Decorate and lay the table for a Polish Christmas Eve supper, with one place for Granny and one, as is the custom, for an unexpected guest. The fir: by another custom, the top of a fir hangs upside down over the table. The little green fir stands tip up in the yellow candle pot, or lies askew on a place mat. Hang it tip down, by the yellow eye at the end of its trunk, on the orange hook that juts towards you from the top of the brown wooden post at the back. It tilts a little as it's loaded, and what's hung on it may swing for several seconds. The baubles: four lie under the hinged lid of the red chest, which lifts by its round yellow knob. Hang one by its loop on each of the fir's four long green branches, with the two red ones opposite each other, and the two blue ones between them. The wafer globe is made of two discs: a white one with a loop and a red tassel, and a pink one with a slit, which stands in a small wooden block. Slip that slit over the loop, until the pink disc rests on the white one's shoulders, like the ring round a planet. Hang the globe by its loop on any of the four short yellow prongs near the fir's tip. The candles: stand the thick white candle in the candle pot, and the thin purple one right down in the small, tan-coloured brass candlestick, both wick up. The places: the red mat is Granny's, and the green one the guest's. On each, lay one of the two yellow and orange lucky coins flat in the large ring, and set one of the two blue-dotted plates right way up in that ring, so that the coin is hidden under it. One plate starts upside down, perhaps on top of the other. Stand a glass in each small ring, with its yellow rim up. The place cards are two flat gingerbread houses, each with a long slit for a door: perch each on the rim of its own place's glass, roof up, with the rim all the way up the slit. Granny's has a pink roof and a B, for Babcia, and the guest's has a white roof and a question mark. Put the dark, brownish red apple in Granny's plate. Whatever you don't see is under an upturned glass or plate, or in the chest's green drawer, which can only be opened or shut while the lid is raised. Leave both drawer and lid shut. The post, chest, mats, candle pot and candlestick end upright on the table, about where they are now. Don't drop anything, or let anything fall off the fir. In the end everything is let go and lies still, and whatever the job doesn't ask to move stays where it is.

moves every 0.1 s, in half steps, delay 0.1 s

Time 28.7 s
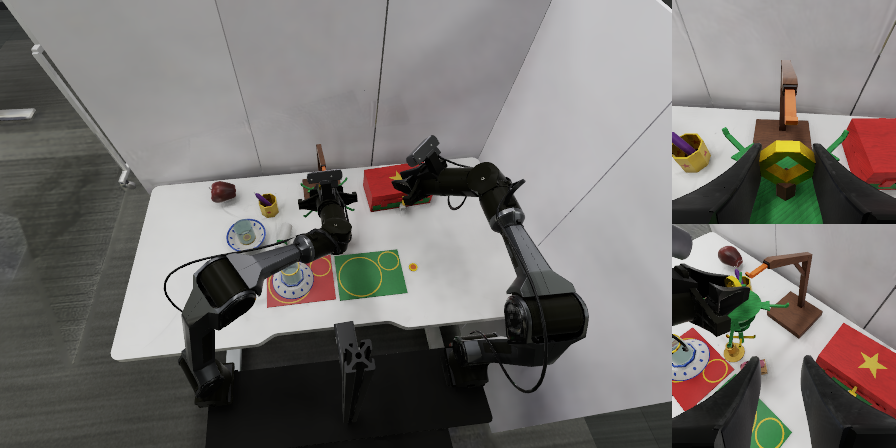C557 R533665386437557553565500576029 L491686402487541590599496516034

L496482510510496504490
L494486508506496504490
L494486506506496504490
L494488506506496504490
L496490504504496502490
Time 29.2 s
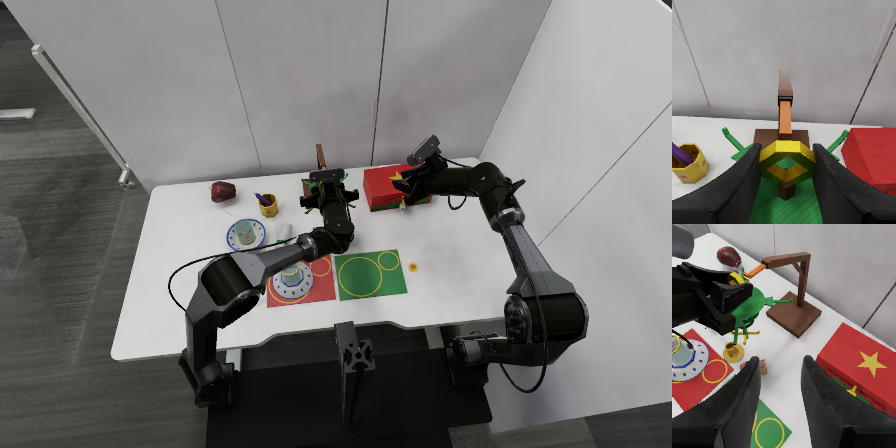C557 R533665386437557553565500576029 L491685403485538591598497517034

L498494502
hold
hold
hold
hold
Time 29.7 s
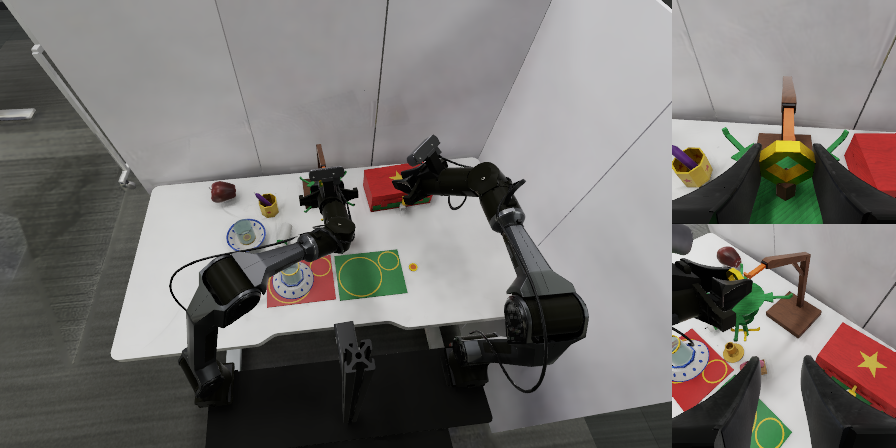C557 R533665386437557553565500576029 L491684403484537591598497518034

L500500508
L499500516500502498490
L499500522
L499502528
L499504528
L501508524
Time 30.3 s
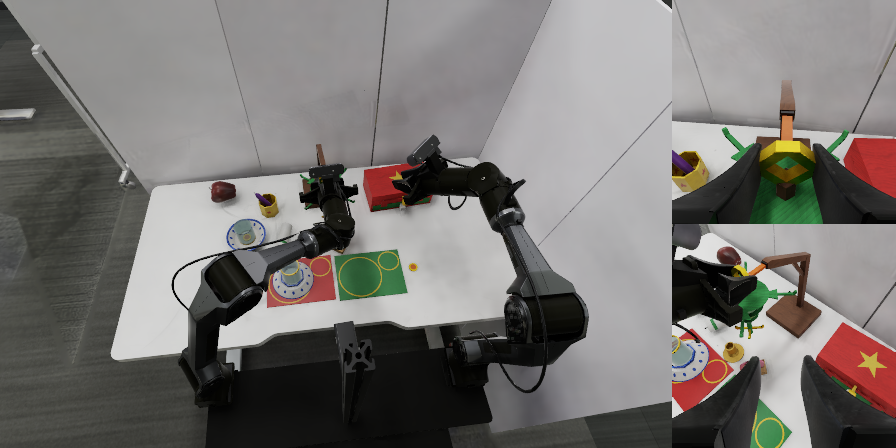C557 R533665386437557553565500576029 L491684407484537592598496519034

L501508522
L501508520
L501506522
L501504524
L501506522
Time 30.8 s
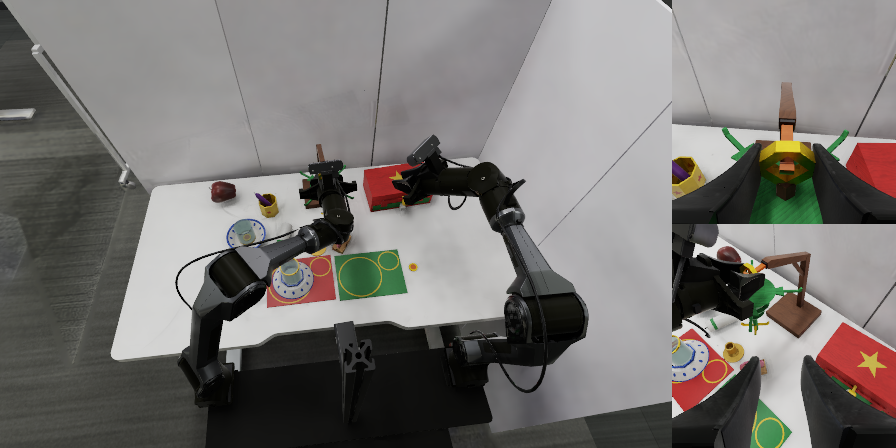C557 R533665386437557553565500576029 L490686411484537592598496519034

L501508516500504498490
L502506510
L502504506
L502504504
L502504504
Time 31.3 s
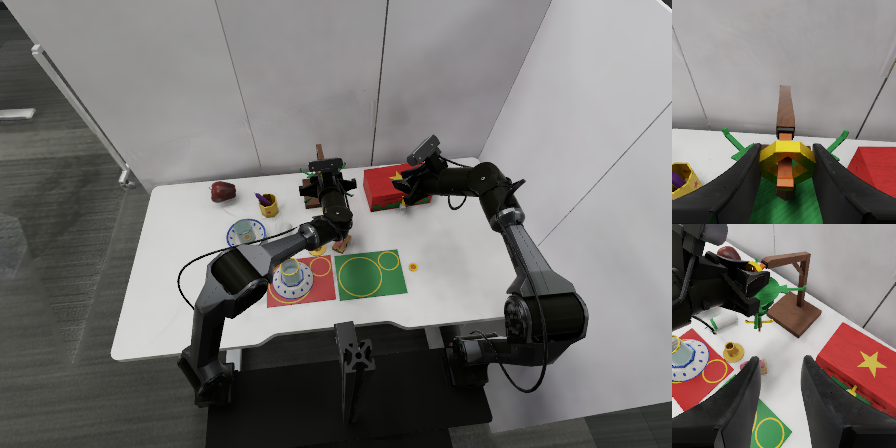C557 R533665386437557553565500576029 L490686412485536592598496518034

L500504502
L500504502
hold
hold
hold
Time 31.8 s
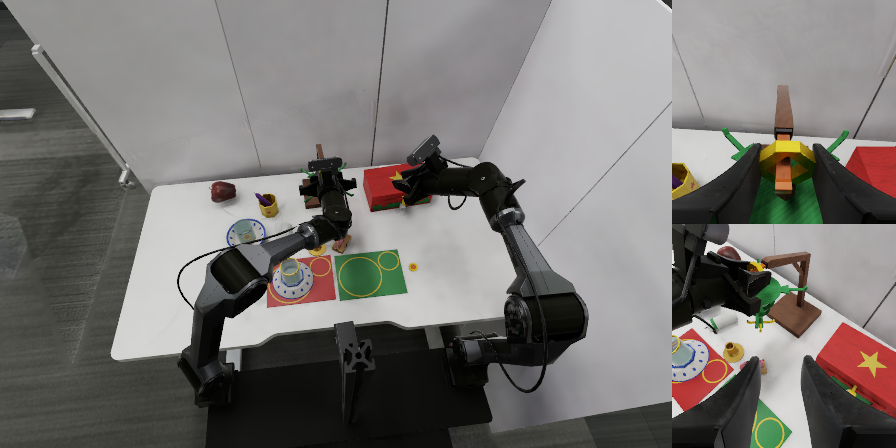C557 R533665386437557553565500576029 L491686413486537592598495517034

hold
hold
hold
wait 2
L500500500500500500518
L500498500500500500518
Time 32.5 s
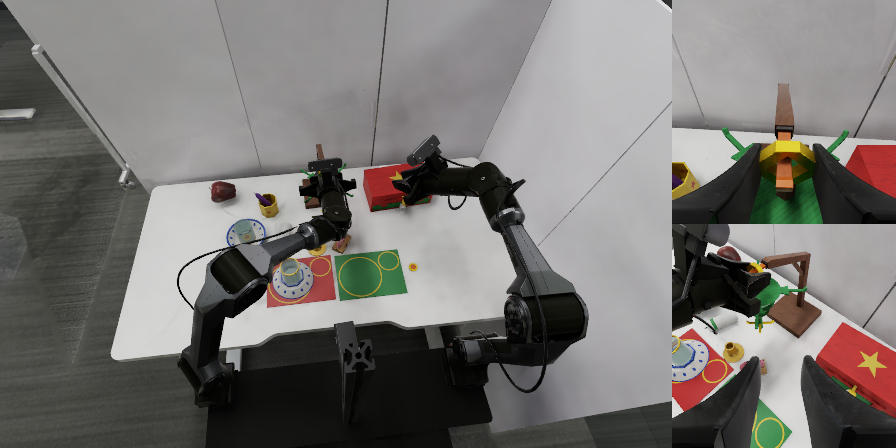C557 R533665386437557553565500576029 L490687413486537592598496517035

L500498500500500500515
hold
hold
hold
hold
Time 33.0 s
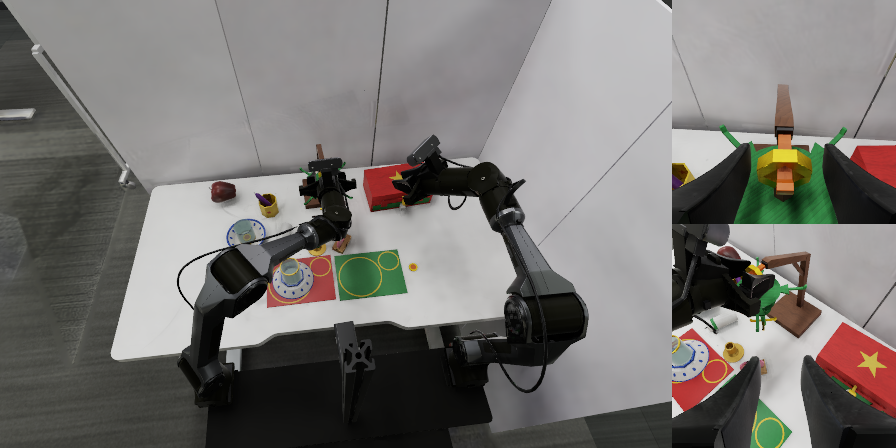C557 R533665386437557553565500576029 L490687413486537592599496517050

R507522512494508498500 L503494482
R517544525486516495500 L508488462
R534584550476534491500 L505478440498502500500
R547616564469546487500 L505472422496504502500
R557636573467552484500 L462470416480510501500
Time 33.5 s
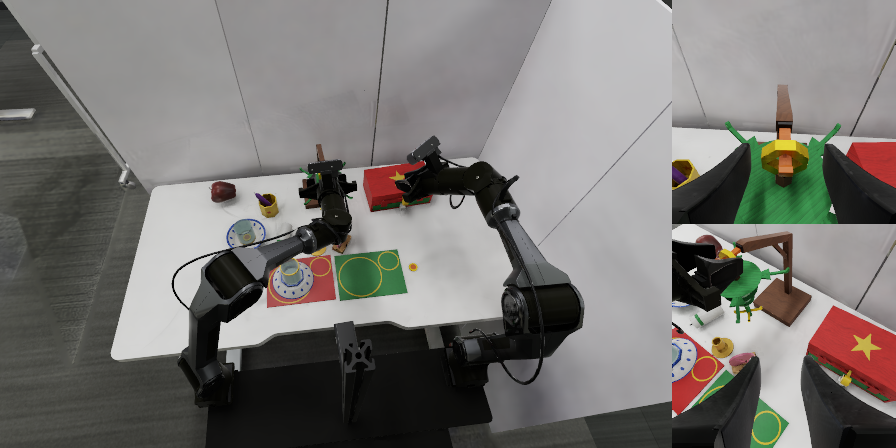C557 R538676393449565555576505564029 L491683406488537592599495515050

R557640571471554483500 L418472416464518500500
R553642566477552483505 L383496421454518500500
R547640564483552483505 L371520428452514500500
R537640562491544484500 L371544426454510500500
R525638557497540488500 L375552424458510498500
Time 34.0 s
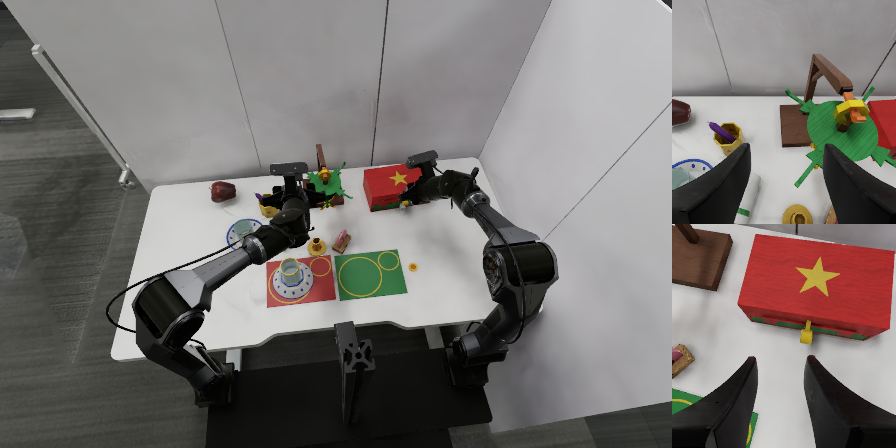C557 R550707408479581555595504530034 L467679390494561579600497510050

R510608542502528492500 L401544431468510497500
R499578528504516496500 L423534440478508495500
R491538516504506498500 L462522462488506495500
R490512508 L489512481494506498500
R490500502 L504506494
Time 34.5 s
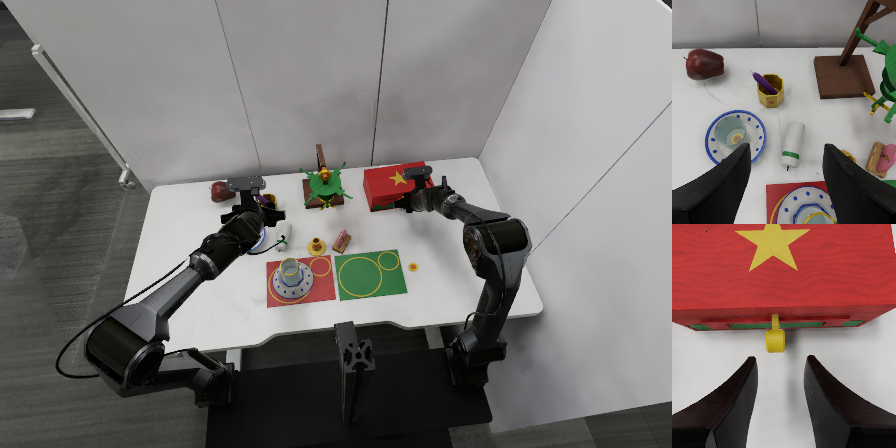C557 R552724414491582556599501516034 L451685379497572569600496508050

R490496502 L508506498
R490496502 L508506500
R492496500 L508504500
R496498500 L506504498
L504504498
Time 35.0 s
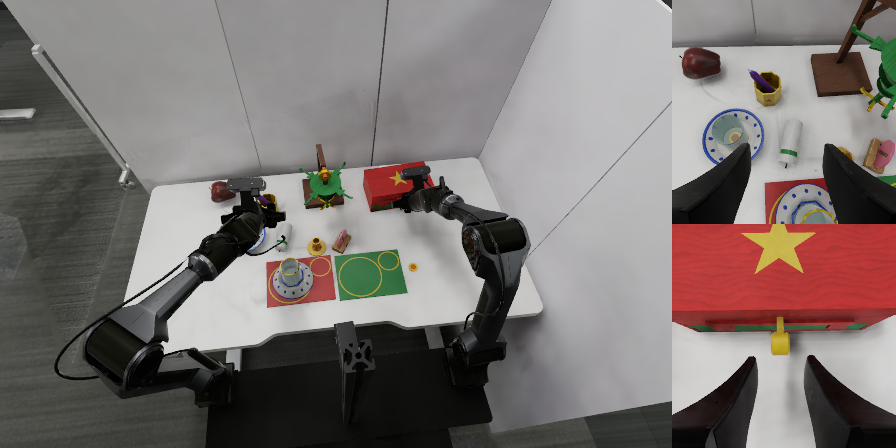C557 R551723414490581557598500517034 L451685379498572569600496506050

hold
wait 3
R500506508
R497512516500502502500
R497522522
R497524528
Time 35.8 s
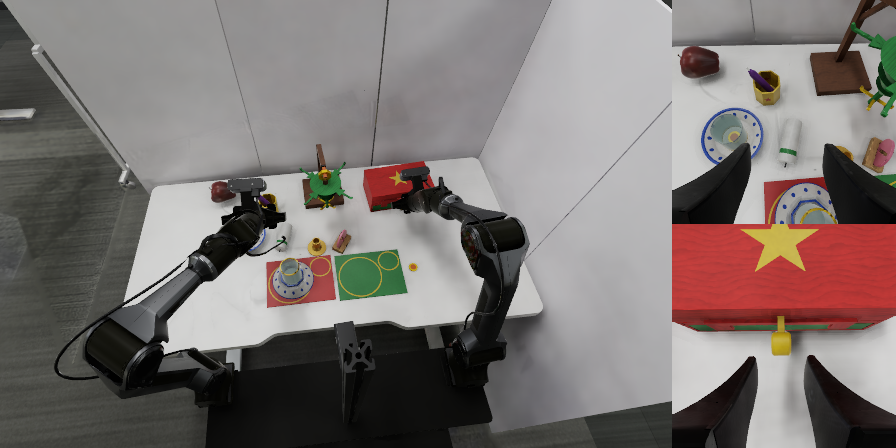C557 R551726415490582557598500517034 L451685379499572569600496506050

R497524530
R497520528
R499518524
R499516522
R501512518
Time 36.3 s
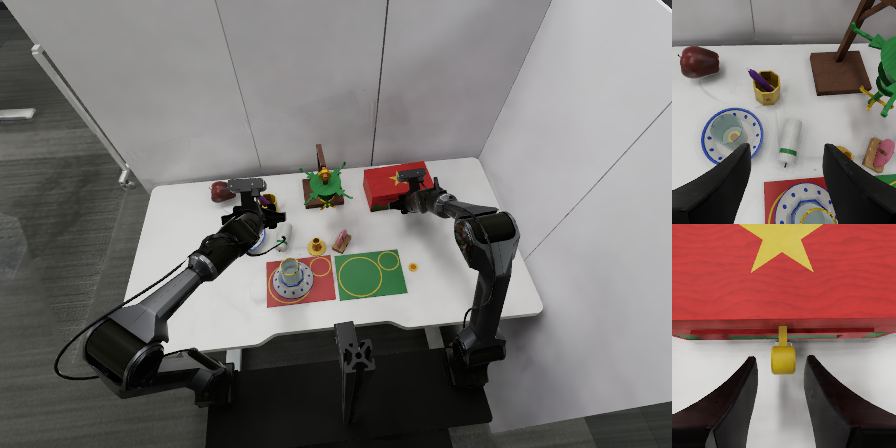C557 R550731418490582556598500517034 L451685379499572569600496506050

R501510516
R501504512
R501500512
R502496510
R504496510
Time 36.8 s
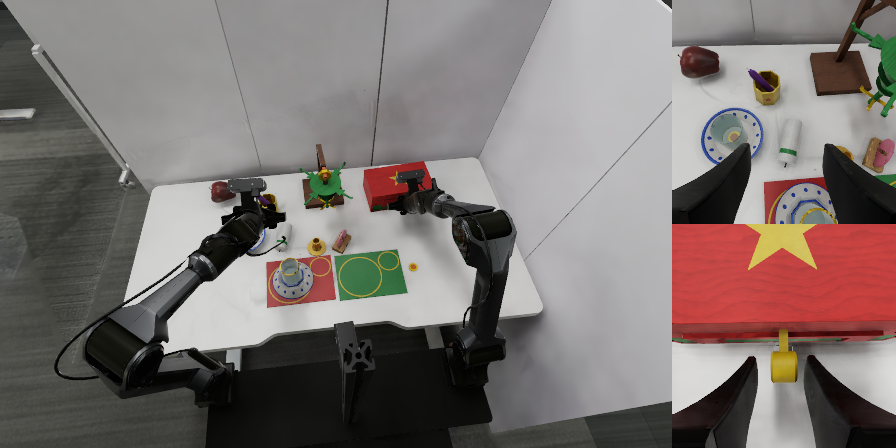C557 R550733419490582556599501517034 L451685379499572569600496506050

R504496510
R504496510
R502498508
R500498504
hold
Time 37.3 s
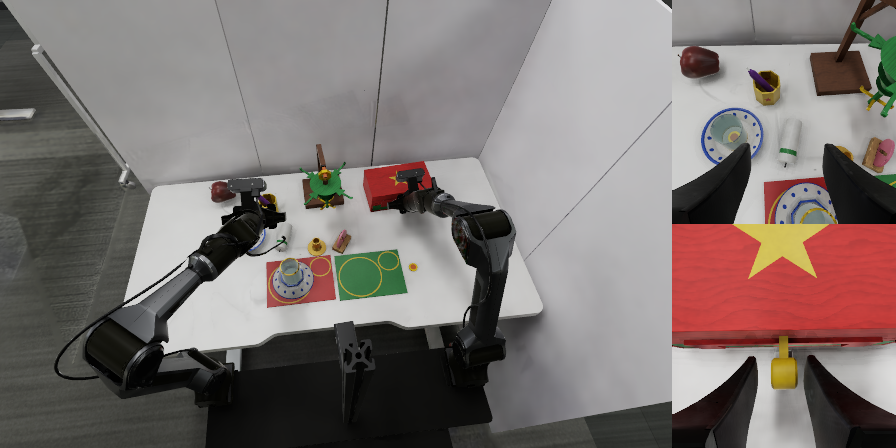C557 R550732420490581557599501517034 L451685379499572569600496506050

hold
hold
R500500500500500500473
R500500500500500500473
R500500500500500500486
R500500500500500500492
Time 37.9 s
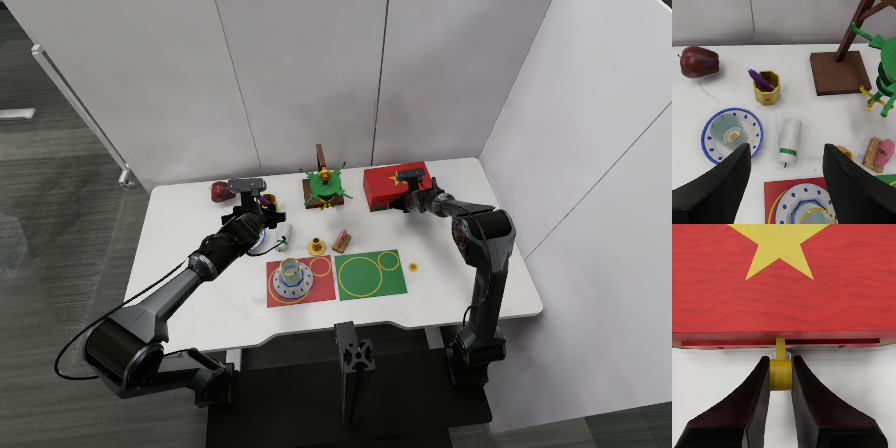C557 R550732420490581557599501517016 L451685379499572569600496506050

R500500500500500500492
R500500500500500500492
R500478502504500500490
R500454506506500500490
R497424516510500502490
R497398526514500503490
R494390540516498503490
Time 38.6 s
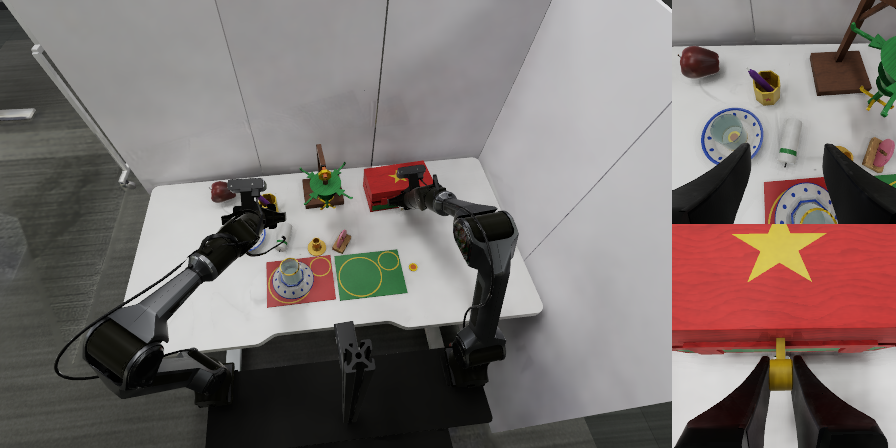C557 R550725422490580559599500517016 L451685379499572569600496506050

R492390552518500503490
R487400565516498503490
R487410573516500503490
R485430577514500503490
R484446579512500503490
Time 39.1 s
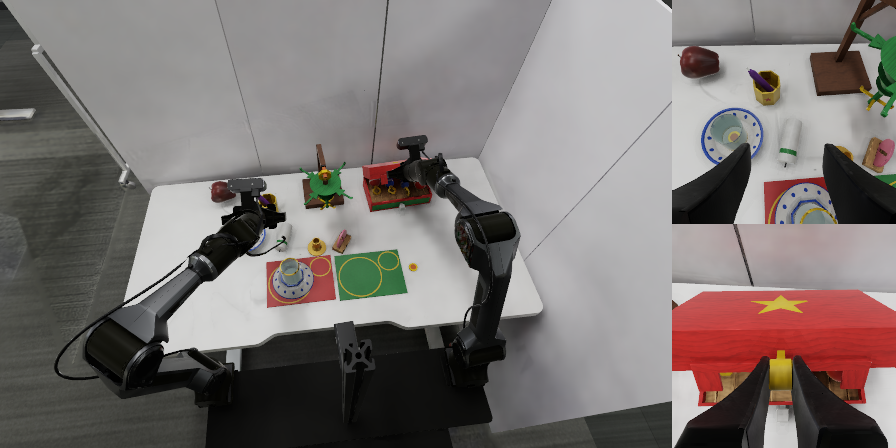C557 R547706436488572569599500517016 L451685379499572569600496506050

R484458585510500502490
R484470589510498502490
R484482589510498502490
R482492589510498502490
R485500573508498502490
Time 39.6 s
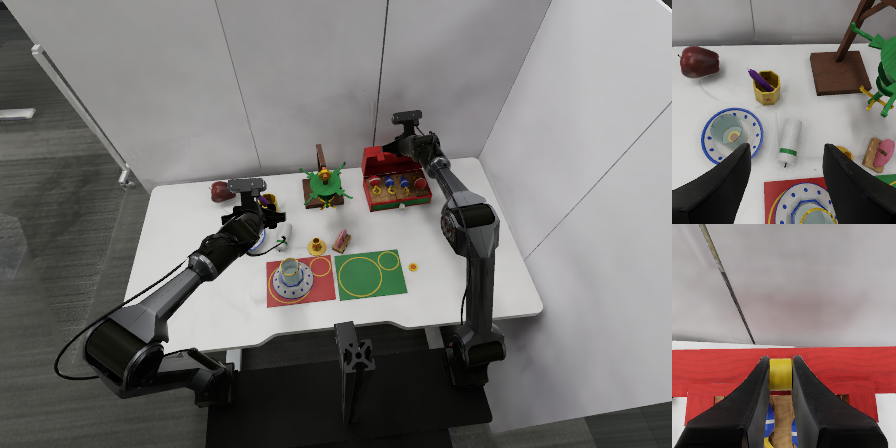C557 R544700456487565575599500517016 L451685379499572569600496506050

R487504557506498500490
R493502530
R496500510
hold
hold
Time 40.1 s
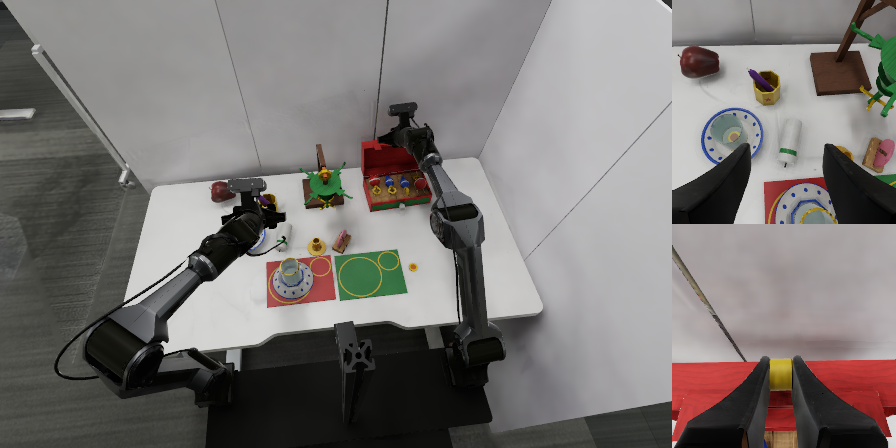C557 R543701464487563576599500517016 L451685379499572569600496506050

hold
hold
R498498500500500500521
R498498500500500500521
R500498500500500500514
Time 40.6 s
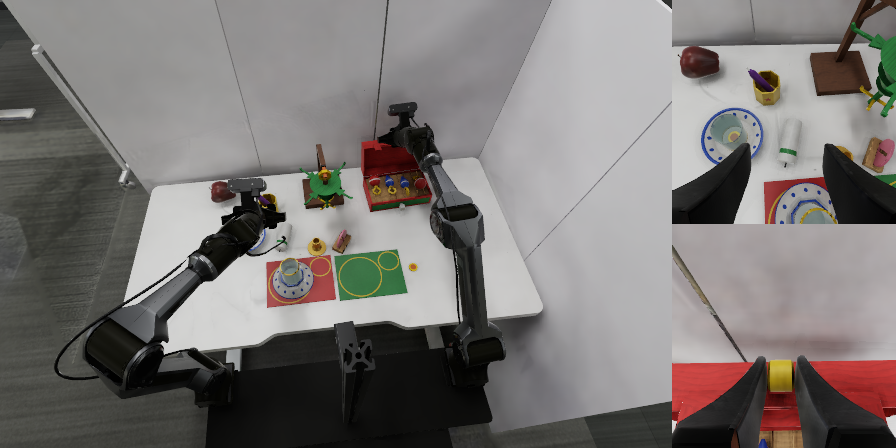C557 R542701464487563577599500517035 L451685379499572569600496506050

hold
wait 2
R503484486
R505466474
R506454446
R509448424500498502500
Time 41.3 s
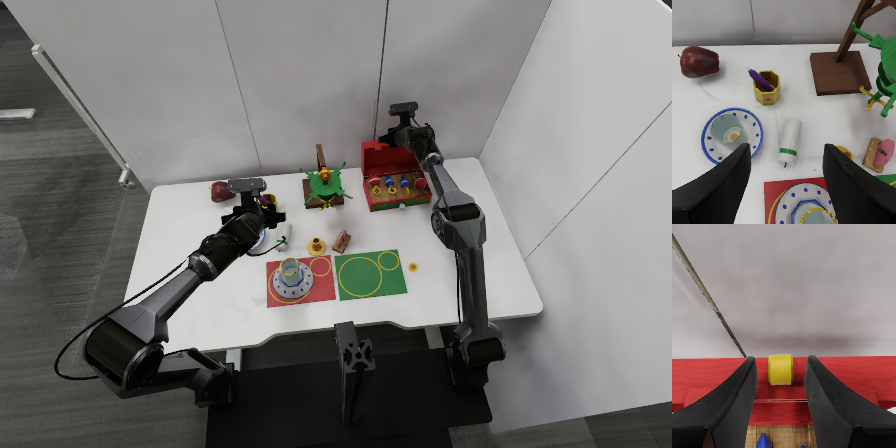C557 R543698460487564576599500517035 L451685379499572569600496506050

R515490397
R518532377500498502500
R520576373498498502500
R522598377
R521608389500500502500
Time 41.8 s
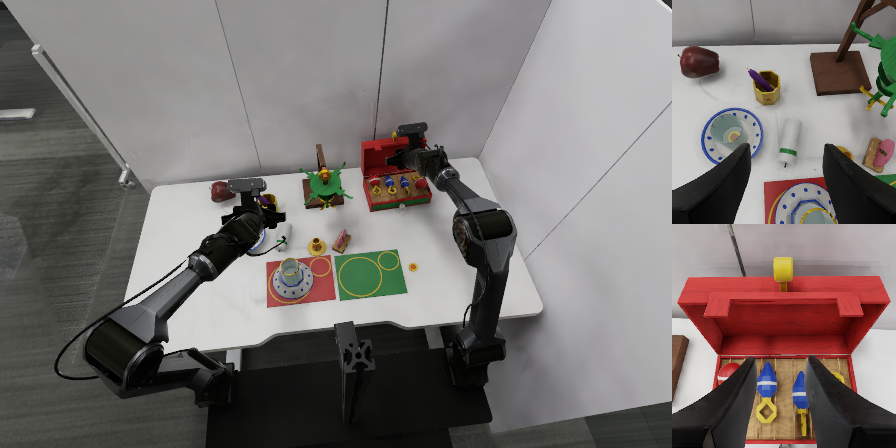C557 R547706435485566573598502519035 L451685379499572569600496506050

R521614397
R520618411504502500500
R516620419508502500500
R511594440508502500500
R506574458508502498500
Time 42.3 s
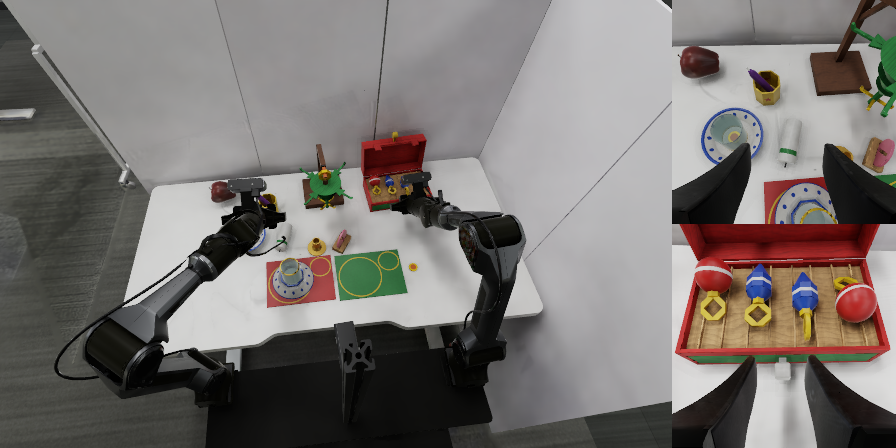C557 R551730416486565575598502517035 L451685379499572569600496506050

R503540478
R501518488
R498508492
R498508492
R498510490
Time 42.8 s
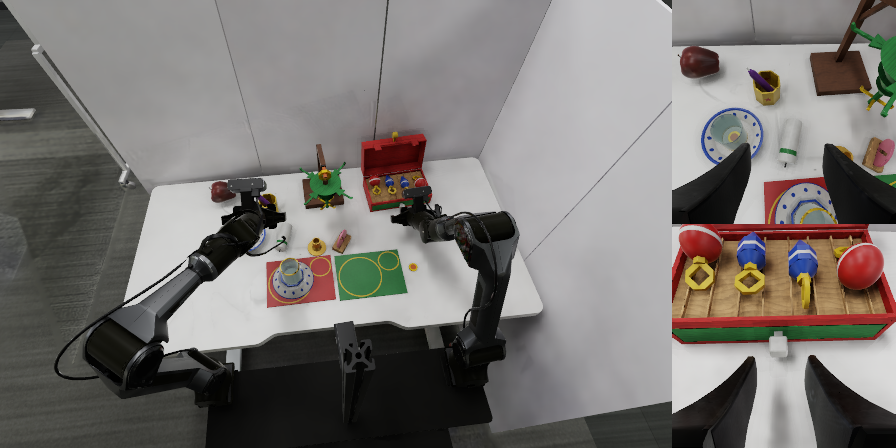C557 R551733415487562577599501516035 L451685379499572569600496506050

R498510490
R498508492
R498506496
R500504498
hold
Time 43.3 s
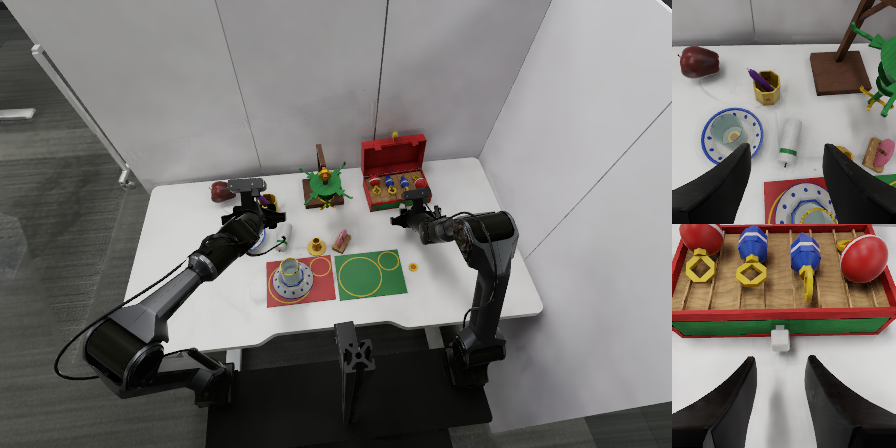C557 R551734414487563577599501517035 L451685379499572569600496506050

hold
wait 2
R498504510
R497508522
R495512532
R494512536
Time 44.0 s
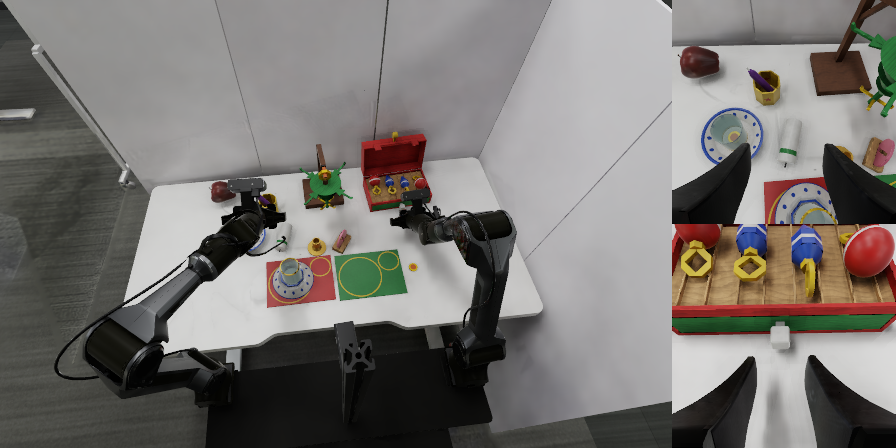C557 R551737415487563576599501517035 L451685379499572569600496506050

R494514534
R497514532
R497512528
R497510524
R497508520
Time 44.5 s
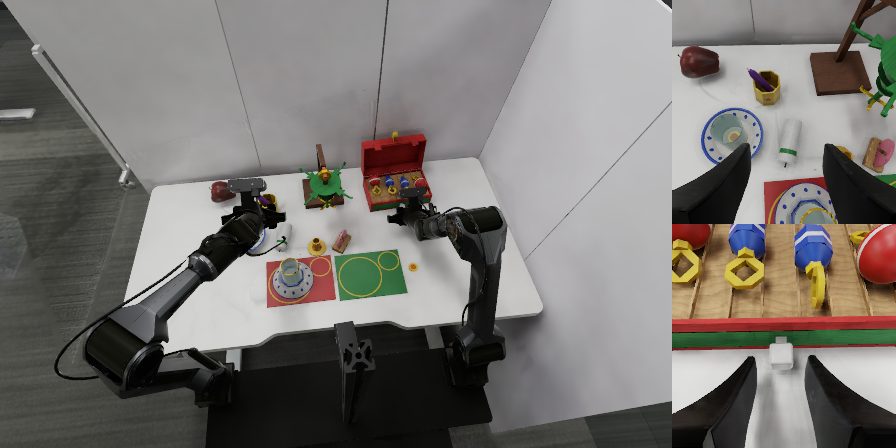C557 R550741420487564576599501517035 L451685379499572569600496506050

R499506518
R499500516
R499494512
R499490512
R499490512
